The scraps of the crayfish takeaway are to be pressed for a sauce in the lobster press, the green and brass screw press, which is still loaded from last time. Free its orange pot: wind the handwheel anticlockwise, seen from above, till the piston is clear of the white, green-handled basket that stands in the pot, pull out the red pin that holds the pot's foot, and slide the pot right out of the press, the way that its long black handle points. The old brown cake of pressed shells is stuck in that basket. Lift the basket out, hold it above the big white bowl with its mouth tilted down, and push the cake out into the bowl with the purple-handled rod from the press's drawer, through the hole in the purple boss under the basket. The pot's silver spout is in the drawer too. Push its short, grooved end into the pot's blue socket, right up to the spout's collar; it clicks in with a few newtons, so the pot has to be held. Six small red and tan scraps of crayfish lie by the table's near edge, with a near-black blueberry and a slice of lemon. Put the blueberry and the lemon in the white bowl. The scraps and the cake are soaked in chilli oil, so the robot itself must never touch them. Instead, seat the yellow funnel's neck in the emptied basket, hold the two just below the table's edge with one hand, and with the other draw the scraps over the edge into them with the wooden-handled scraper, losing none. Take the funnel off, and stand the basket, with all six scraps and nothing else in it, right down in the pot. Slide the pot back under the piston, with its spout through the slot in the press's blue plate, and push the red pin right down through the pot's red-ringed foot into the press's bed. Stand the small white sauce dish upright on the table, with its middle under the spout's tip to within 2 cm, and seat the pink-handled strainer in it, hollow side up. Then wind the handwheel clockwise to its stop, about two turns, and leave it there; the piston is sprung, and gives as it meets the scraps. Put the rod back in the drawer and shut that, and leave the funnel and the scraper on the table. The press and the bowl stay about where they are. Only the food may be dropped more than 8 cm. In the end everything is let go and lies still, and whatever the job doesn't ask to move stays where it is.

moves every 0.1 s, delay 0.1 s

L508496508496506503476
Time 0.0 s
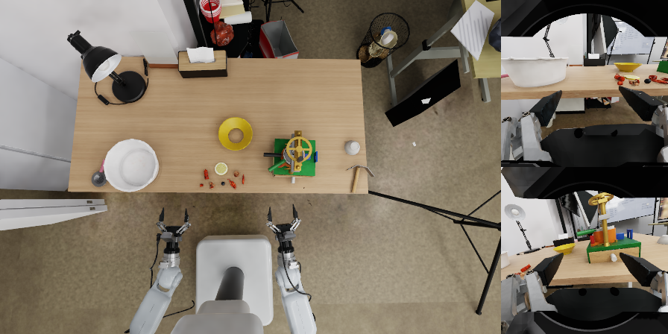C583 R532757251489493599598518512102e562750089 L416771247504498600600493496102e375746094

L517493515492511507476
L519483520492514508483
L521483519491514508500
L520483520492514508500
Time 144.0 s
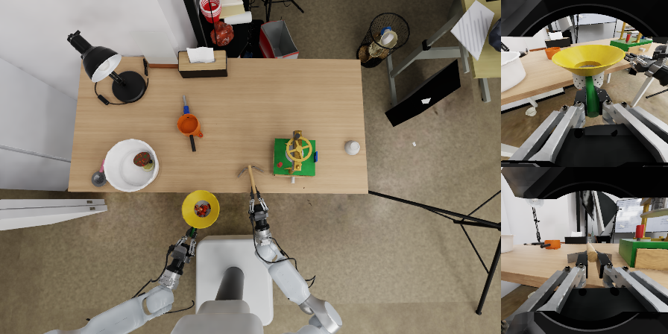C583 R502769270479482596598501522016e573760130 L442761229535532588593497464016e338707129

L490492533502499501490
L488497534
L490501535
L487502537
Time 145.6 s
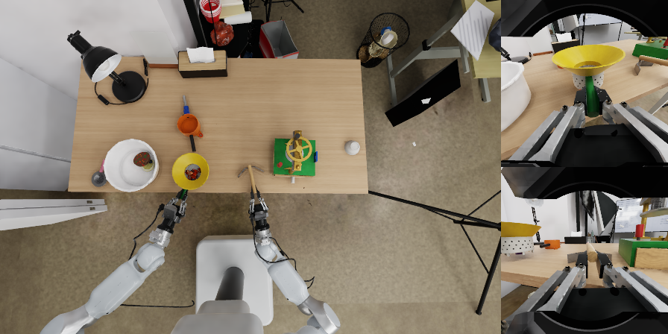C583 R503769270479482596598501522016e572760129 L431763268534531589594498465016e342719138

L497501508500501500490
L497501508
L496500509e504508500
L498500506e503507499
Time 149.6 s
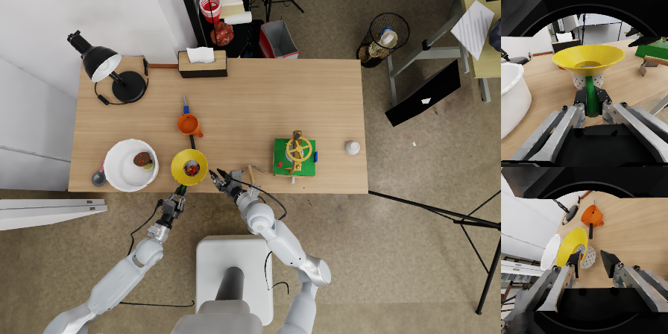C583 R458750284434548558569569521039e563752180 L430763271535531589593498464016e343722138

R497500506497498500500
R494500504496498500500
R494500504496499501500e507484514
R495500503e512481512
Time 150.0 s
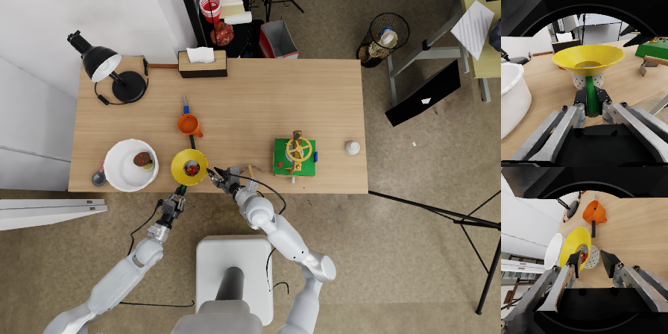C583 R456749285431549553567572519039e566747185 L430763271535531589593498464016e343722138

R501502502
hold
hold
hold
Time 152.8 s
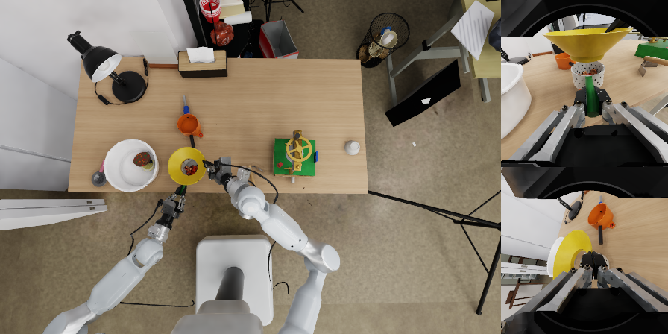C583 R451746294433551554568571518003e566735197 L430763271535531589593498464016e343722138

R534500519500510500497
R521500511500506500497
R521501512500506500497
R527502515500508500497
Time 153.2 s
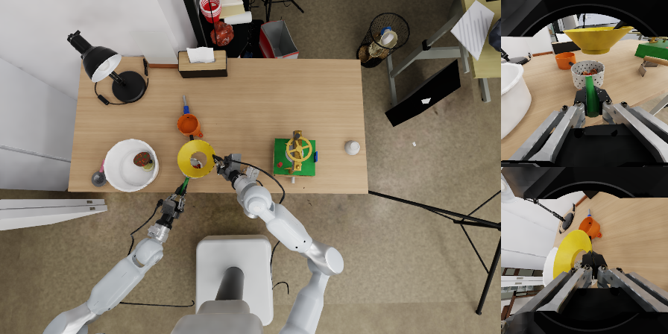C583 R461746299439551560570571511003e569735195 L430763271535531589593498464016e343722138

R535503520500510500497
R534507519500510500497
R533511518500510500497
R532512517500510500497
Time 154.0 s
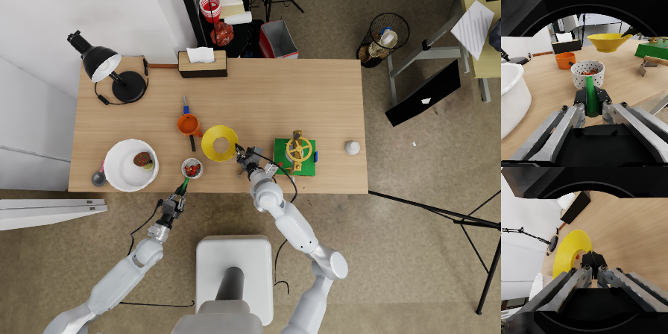C583 R485754314457551574570571492003e573737191 L430763271535531589593498464016e343722138

R519513509500505500497
R522516513500507500497
R526520514500508500497
R519514510500506500497
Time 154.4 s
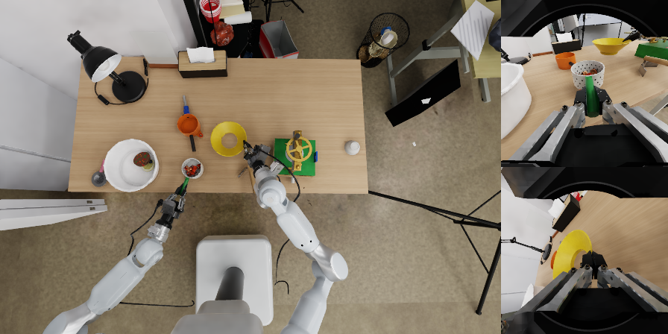C583 R494760319464551578570570486003e573738189 L430763271535531589593498464016e343722138

R511514505500503500497
R508515504500502500497
R507517503
R504514502499502500497e495508496
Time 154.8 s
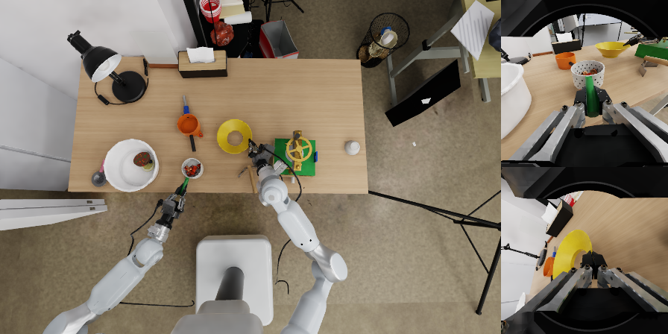C583 R498765321466551579569570484003e573740188 L430763271535531589593498464016e343722138

R503511502e495508497
R502509501
R503505501
R501505500
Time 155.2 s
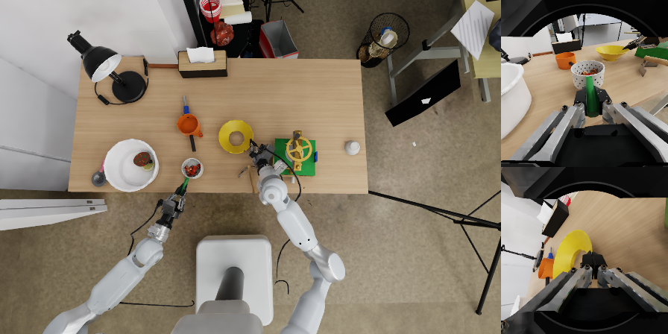C583 R499768322467552579569570482003e571741187 L430763271535531589593498464016e343722138

R500506500
R500509500
R499508500
R499505500
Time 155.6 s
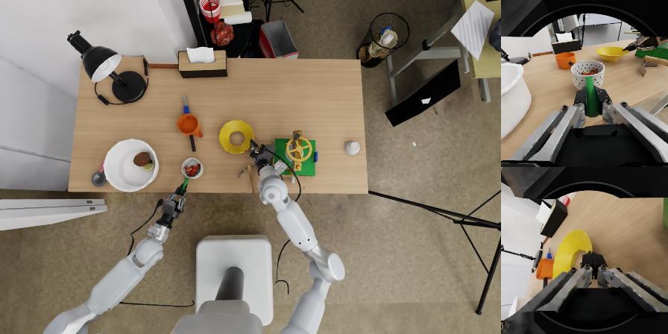C583 R499770322468552579569570482003e571742187 L430763271535531589593498464016e343722138

hold
hold
hold
R499500499501500500537
R499501499500500500537
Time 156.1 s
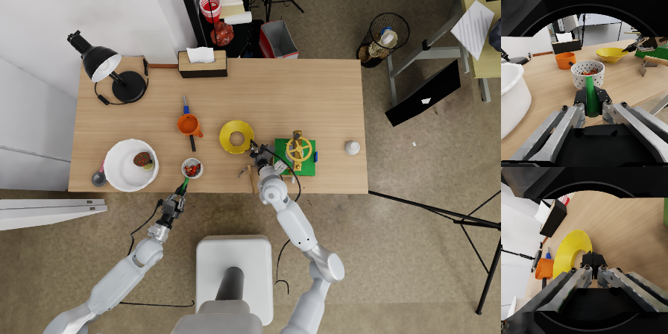C583 R499770322468551579569570483009e571742187 L430763271535531589593498464016e343722138

R499501499500500500530
R500501500500500500511
hold
hold
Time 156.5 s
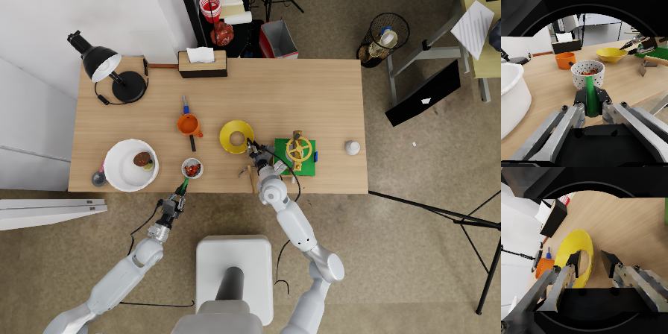C583 R499771322467551579569570483039e572742186 L430763271535531589593498464016e343722139

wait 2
R502497494 L499491512499500501490
R504493489 L498483524498500501490
R506490487 L498473532498500501490
R505492492 L498480523
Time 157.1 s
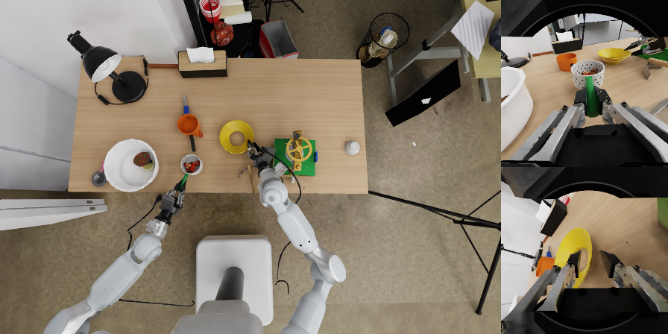C583 R500769318467552579569570483039e573742185 L429759278534535587593498464016e345724143

R504492491 L498480523499500500490
R506490489 L499482526497500501490
R507488488500500499500 L497475533498499501490
R505491492 L498480524
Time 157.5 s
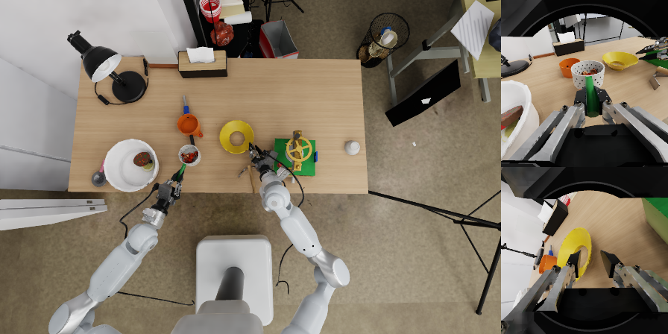C583 R502766314468552579569570482039e576741182 L428752288533538586594498465016e347726151

R504489492501500497494 L498485524499500501490
R506487491501500495494 L499488529496500501490
R507484490501499495500 L498483535497500501490e507492535
R504487494501499497500 L498487524e500485524
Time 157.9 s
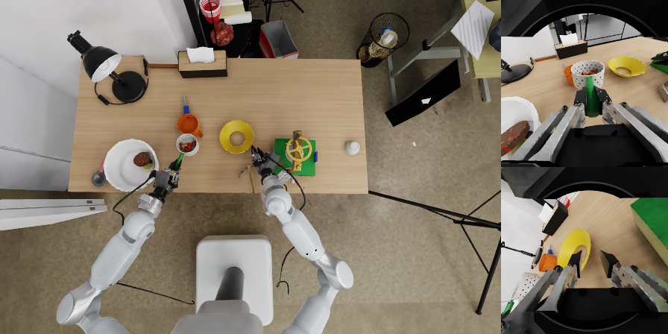C583 R504762311470553579573566483034e579740181 L427746299532542585594498465016e351727160

R505486494501499495500 L497493524498500501490
R507484492501499493500 L498497530496500501490
R509480491502499492500 L497493538496499501490
R505486494502499495500 L496494526e503482525
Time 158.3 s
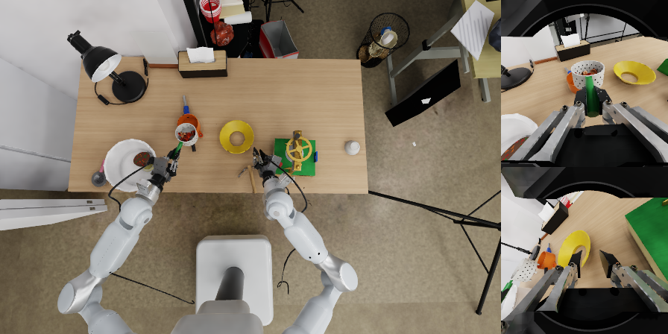C583 R507758308474555579579560485034e582737180 L426744310531546583594498466016e353723171

R506488493502499495500 L497496526497500501490e502477525
R509489490501499493500 L495500531496500503490
R511486488501499491500 L496498538496499502490
R512485485502498490500 L498507525
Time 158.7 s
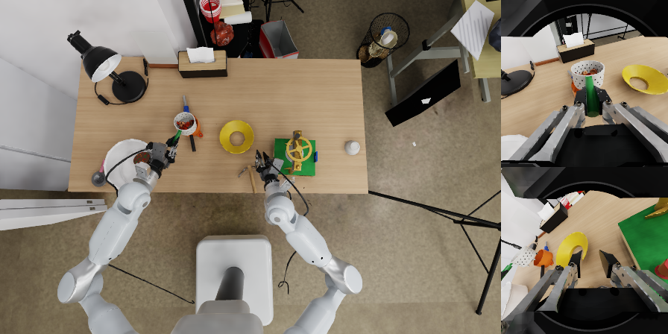C583 R510754304478556580584552486034e585734179 L425743322530550581594498466016e356718181

R515485481502498488500e512492490 L498515512e500486510
R518486479502498487500e513492489 L500524503e495486503
R516487478502498488500 L498524501
R518488478502498488500 L500520501504500499490
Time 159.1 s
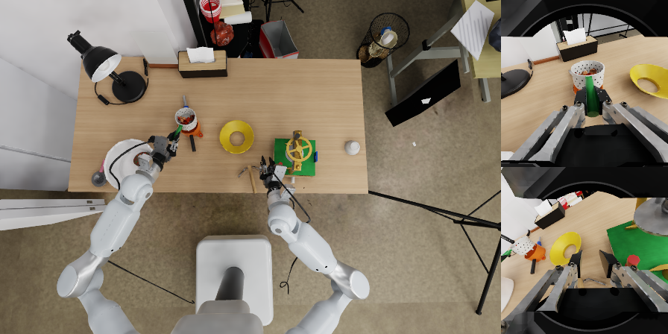C583 R517750296486557581592537490034e590730176 L424750325529550581594498467016e357716184

R517489478502498488500 L502517502508501497490
R516493479502498488500 L501520497509501497490e496508489
R515497480502497488500 L499519495509500497490e496508488
R513503482501498488500 L499521493507500498490
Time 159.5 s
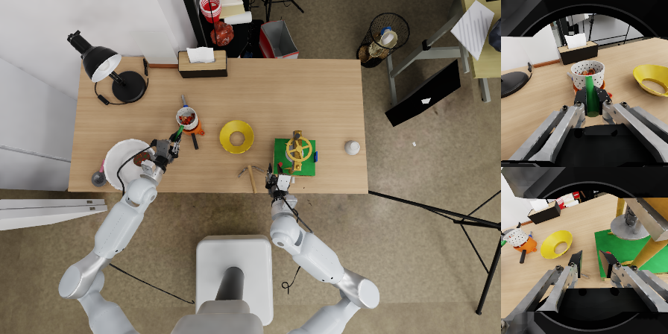C583 R524747288493557582598521493034e596726171 L424754326531537588594499467016e357719181

R511506485501499489500 L501522493505501498490
R506506488501498493500 L501520494503501499490
R506506491500499495500 L500521495
R505505494500499495500 L501523495
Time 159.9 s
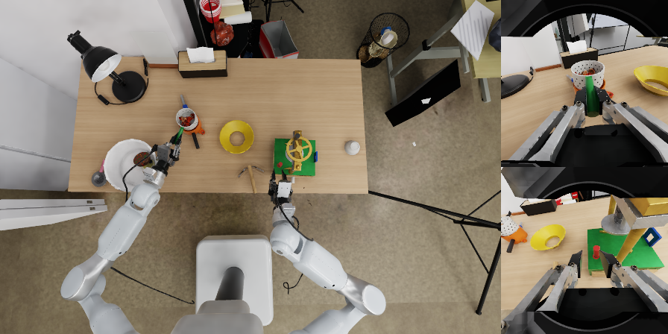C583 R528749284498556583599510495034e598723168 L424757326533528590594499466016e356722178

R503504495500499495500 L501524495498500500490
R504504495500500496500 L501526494
R504504495501500497500 L500524494
R504504495501499497500e505492496 L501508499501501500490
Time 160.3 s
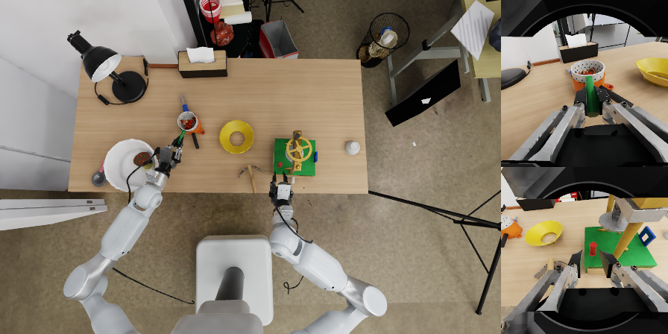C583 R530750282501556583600504496034e599722167 L423764324532530590594498467016e357724178

R503504495500499497500e505491498 L502506500
R502500498 L502506499
R501498500 L502503499
R501497500 L502501499
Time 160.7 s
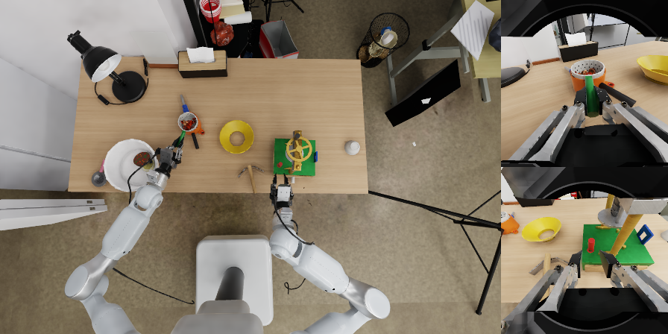C583 R530752281502556583600502497034e600721166 L423766324533529590594499466016e357724178

R501497500 L502501499
R501498500
R501498500
hold
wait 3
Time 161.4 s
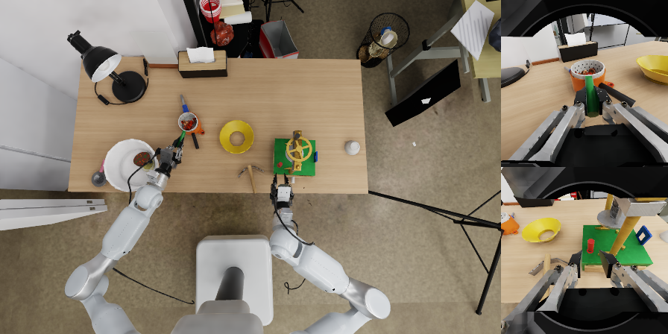C583 R530751281502556583600502497034e601721166 L424766324533529590594499466016e357724178

L501500500500500500519
L501500500500500500519
L500500500500500500516
L499500500500500500505
hold
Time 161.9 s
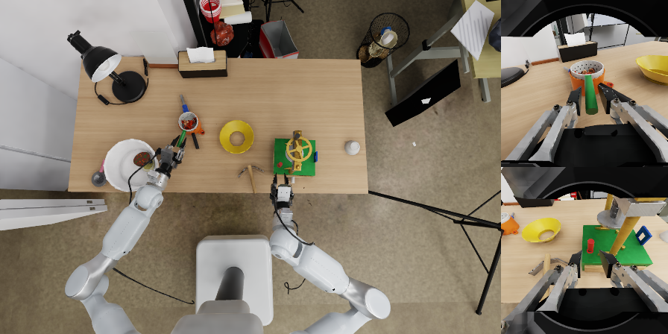C583 R530751281502555583600502497034e601721166 L424766324533529590594499466033e357724177

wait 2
L496489491
L493477482
L498474482500497503500
L505478485499495506500
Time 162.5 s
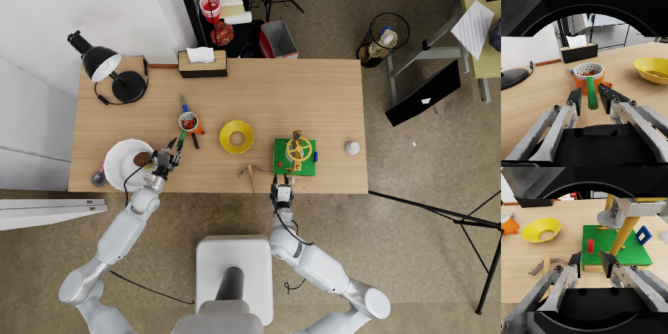C583 R530751281502555583600502497034e601721166 L420760319530530591595501469033e354722175

L517484489499494510500
L518486495499492513500
L524488496499492514500
L523488496499492514500
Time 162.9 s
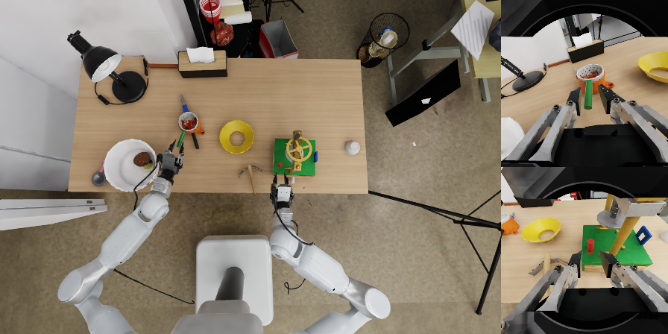C583 R530751281502555583600502497034e601721166 L425756317512536592597518481033e357722179

L522489496498491514500
L521489496498491514500
L521490497499491513500
L520491497499491513500e531496532
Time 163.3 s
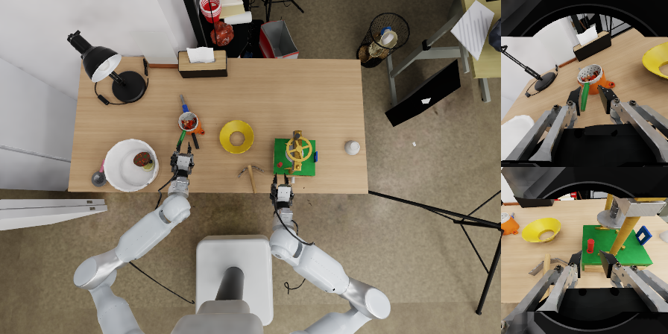C583 R530751281502555583600502497034e601721166 L431752315491538592593537494033e368724189

L519502498498491514500e533494533
L516506500498491516500
L514522498497491515500
L511527498498492512500
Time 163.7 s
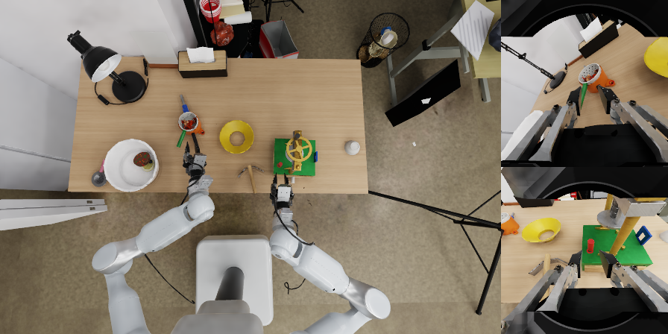C583 R530751281502555583600502497034e601721166 L438754314471537588583555505033e381725200

L506527498498494509500e526496517
L504522499498495507500e519488517
L502512502500496507500
L503512501500497505500
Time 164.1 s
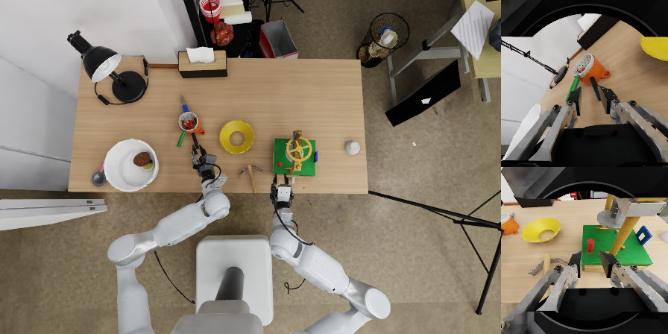C583 R530751281502555583600502497034e601721166 L440763313461535585577564509033e391725205

L501512500500497504500e513493509
L501510500499497504500e511488511
L502505502500498504500
L501505501500498503500
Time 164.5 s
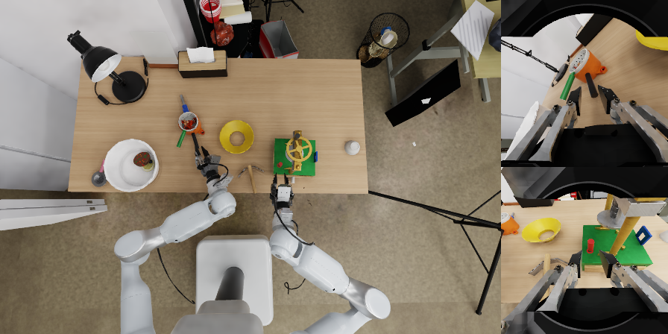C583 R530751281502555583600502497034e601721166 L441767313456533583573567512033e396723208

L500508500500498503500
L501508500500498503500e510489509
L501506499e506484510
L500498502
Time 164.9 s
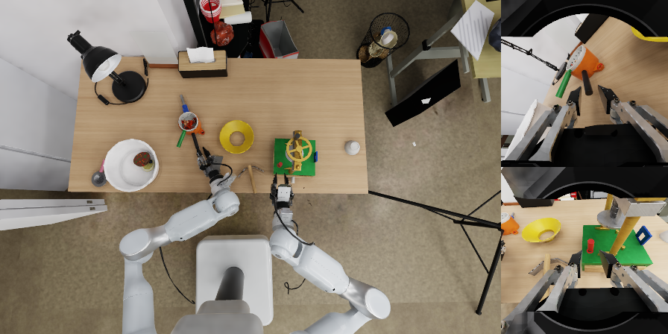C583 R530751281502555583600502497034e601721166 L442770313454532583571569513033e399723210

L499498501
Le500495502
Le500492504
Le500490505
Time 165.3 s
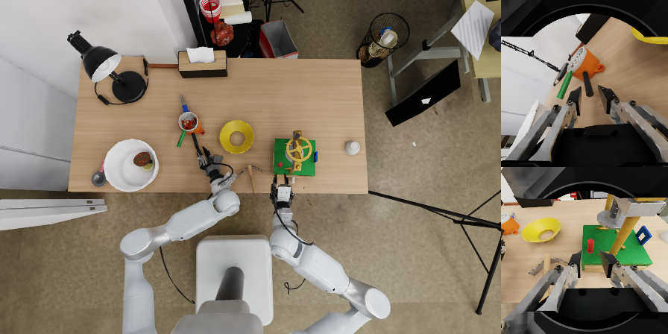C583 R530751281502555583600502497034e600721166 L442770313453532582571570513033e400723210

Le500490505
Le500490505
R502506512 L493504509500499500500
R503512523500501500500 L486508519500497500500
R504516526 L482508521500494500500
R502515523 L483507519500493500500e516491509
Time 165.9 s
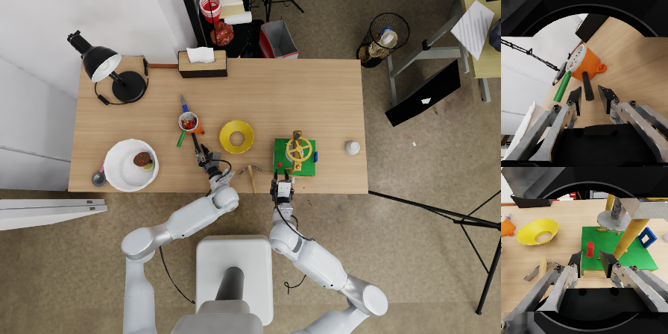C583 R531755288502555583600502496034e599722168 L438772318450532581570570516033e402722211

R502512518 L487506515500494500500e515489509
R501510514 L488502513501496501500
R500505507500500500466 L494502507500498500467
R499502502500500500466 L498501502500499500467
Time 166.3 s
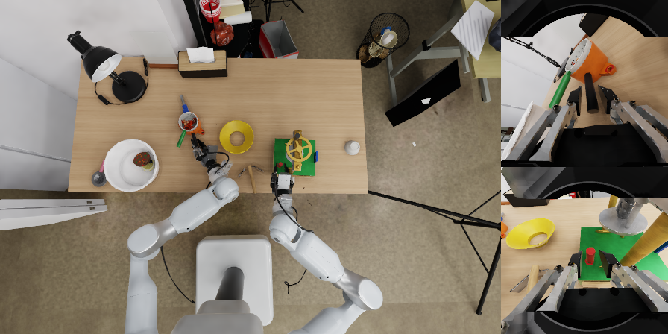C583 R532758293503556583600502495023e597724171 L434774323445532577569570520023e406720213

R499500501500500500477 L501500501500500500478
R499500501500500500485 L502501500500500500485
R499500501500500500485 L501501500500500500485
R499501500500500500485 L501501500500501500485
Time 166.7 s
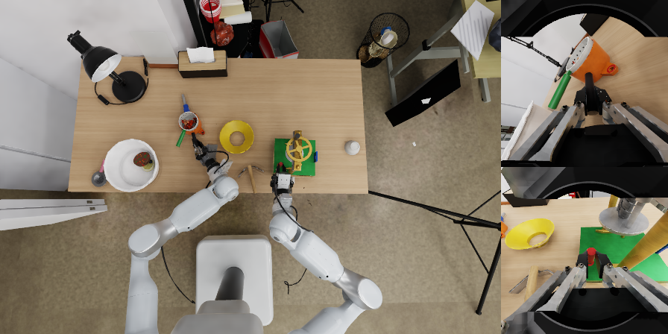C583 R532758293503555583600502495015e596724171 L434774323445532577569570521016e407719213

R499488499 L501491500
R499475499 L501481499
R499473491 L501472501500505500490
R500483485e509487494 L501470503501508500490e473471504
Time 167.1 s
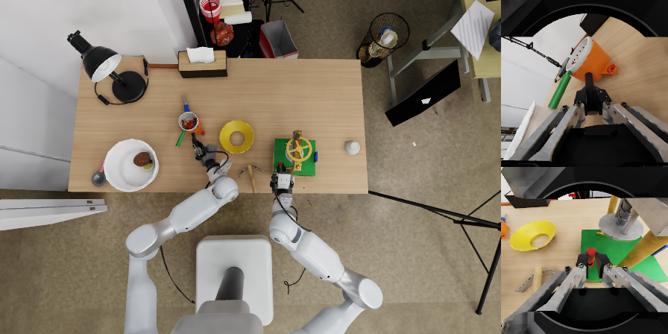C583 R532752292503556583600502495015e597723172 L434770323447533578569570517016e403716214

R499492483e509488493 L500474502501508500490e476469504
R498495485 L502477502502508500490
R498496487 L502482501502506500490
R499499488 L500485501501504500490
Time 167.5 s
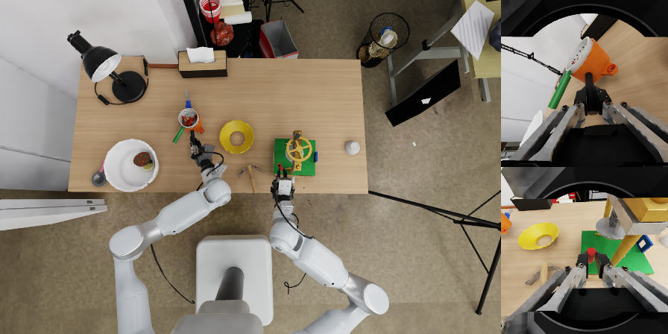C583 R531749286503555583600502495015e599720169 L434763323455533583571569511016e395708214

R500500490 L501487501501504500490e493477504
R500500491 L500486502501504501490e495474505
R500499492 L500485503502504502490
R500499492 L500487502501503500490
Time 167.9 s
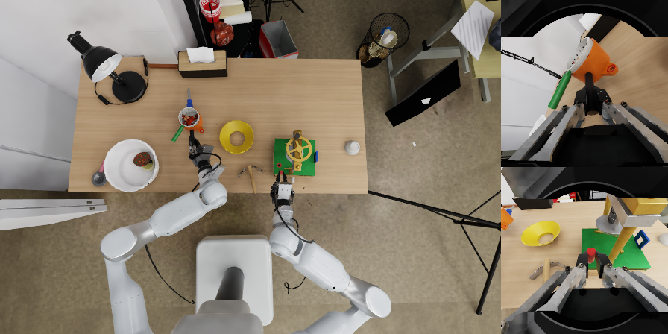C583 R531749282503555583600502496015e601719168 L434759323460533585571570507016e392702215

R500499493 L500490501
R500500496 L500491501e500485503
L500494501e501487503
L501493502
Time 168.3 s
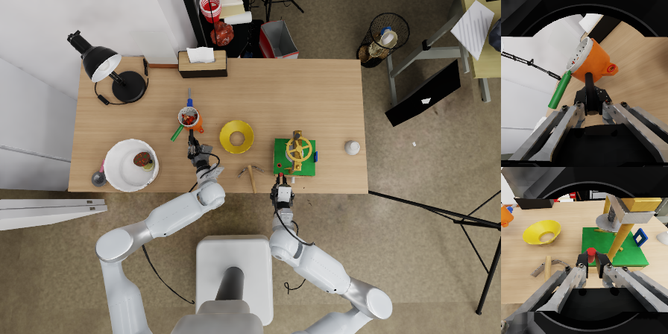C583 R531749281503555583600502496015e601718167 L434758323461533586572569505016e391698215

L501495502
L501495502
L500495502
L500496501
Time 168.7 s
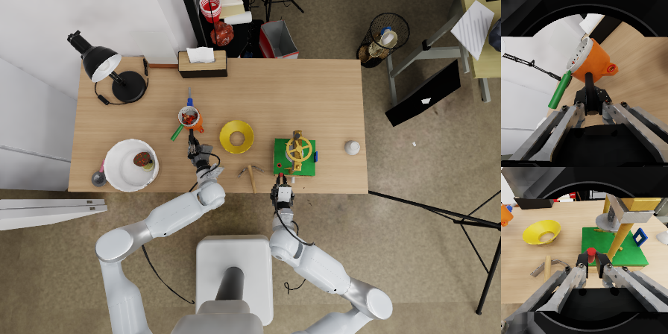C583 R531749281503555583600502496015e601718167 L434757323461533586572570506016e391697215

L500498501
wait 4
L503499499501508500490
L506499498500516500490
L505502495499519501490
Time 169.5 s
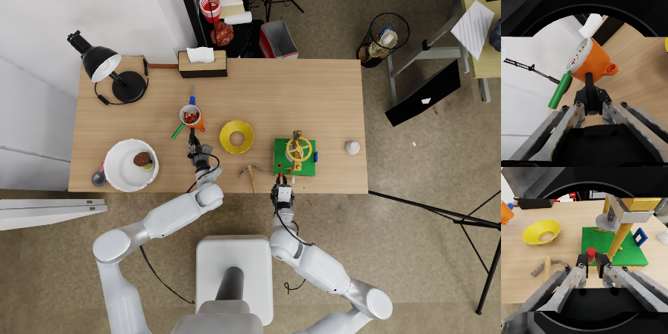C583 R531749281503555583600502495015e601718167 L436756324471532590572569498016e387695214

L507501494499519500490
L507501494499519500490e474478487
L506501494500519500490e476479486
L506500495500519501490
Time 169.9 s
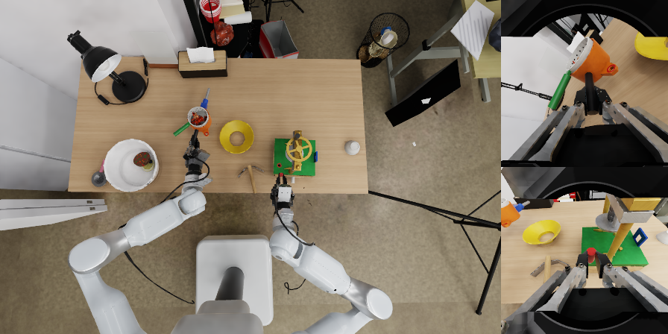C583 R531749281503555583600502495015e601718167 L440756322498532595569569479016e375687208

L505502495499518501490
L504501495499518500490
L504501495499518500490
L504501496499517500490
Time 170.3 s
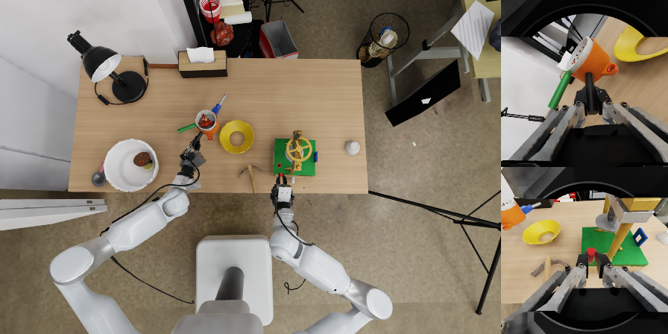C583 R531749281503555583600502495015e601718167 L444756320524532591560569460016e367682203

L504500497500517500490e486498488
L505499497500517500490e488501490
L505500496499517500490
L509500496500518500490
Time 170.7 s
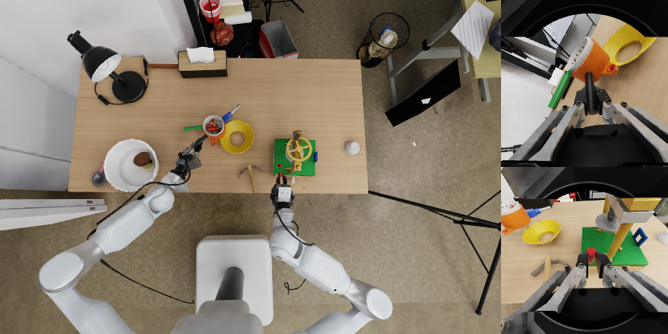C583 R531749281503555583600502495015e601718167 L449756317548533581547569445016e363681199

L509499496500517500490
L510500495500517500490
L514499494500518500490
L516499494500517500490
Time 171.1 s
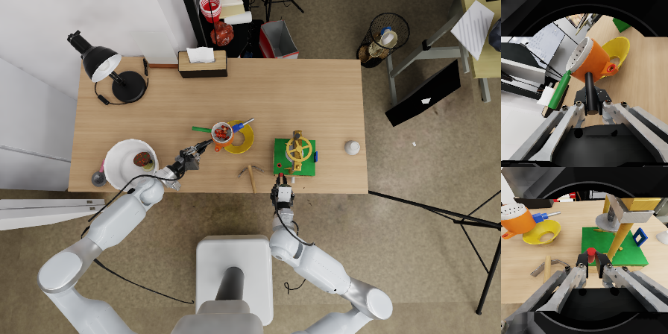C583 R531749281503555583600502495015e601718167 L455755314568532565530569434016e365681200

L517500493500517501490
L519500492499518500490
L520498492499517500490e513517510
L521498494500516500490e514520510
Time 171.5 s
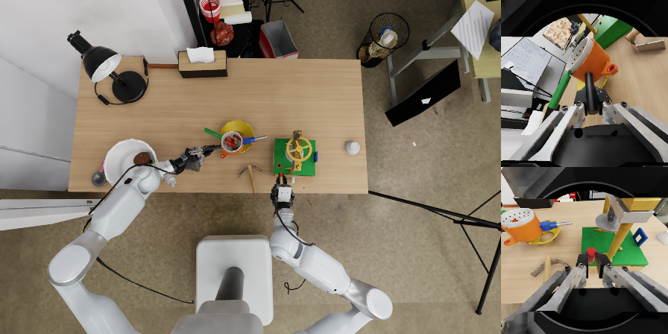C583 R531749281503555583600502495015e601718167 L464755308583534544510569428016e370683205

L524496494500515498490
L529498496500512499490
L531500497500508499490
L535501498500505499490e514518507
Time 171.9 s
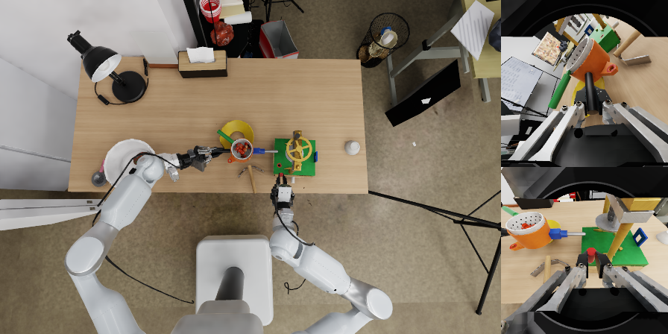C583 R531749281503555583600502495015e601718167 L476755306590534528497569428016e377689209

L533502498e510520504
L528499500
L516498499
L515500498
